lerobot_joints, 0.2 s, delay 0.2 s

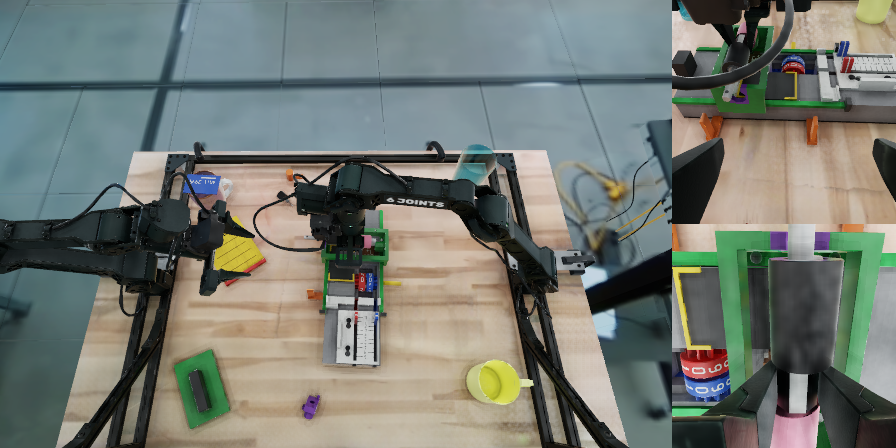R joints -9 134 127 -85 0 -8, 76 -21 117, 0 -1 -100, 100 -4 0, 20. L joints 4 39 32 -27 3 2, 9 198 196, 2 -84 -53, -100 -1 -1, 80. Camera -262 10 937, 42 0 -91, 0 -100 -1
{"right_j1.pos": -8.6, "right_j2.pos": 133.7, "right_j3.pos": 127.0, "right_j4.pos": -85.1, "right_j5.pos": 0.0, "right_j6.pos": -7.6, "right_grip.pos": 25, "left_j1.pos": 3.5, "left_j2.pos": 39.2, "left_j3.pos": 32.1, "left_j4.pos": -26.7, "left_j5.pos": 3.4, "left_j6.pos": 2.4, "left_grip.pos": 99}

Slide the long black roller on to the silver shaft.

{"right_j1.pos": -8.3, "right_j2.pos": 134.3, "right_j3.pos": 126.5, "right_j4.pos": -84.4, "right_j5.pos": 0.6, "right_j6.pos": -6.6, "right_grip.pos": 0, "left_j1.pos": 3.5, "left_j2.pos": 39.2, "left_j3.pos": 32.1, "left_j4.pos": -26.7, "left_j5.pos": 3.4, "left_j6.pos": 2.4, "left_grip.pos": 100}
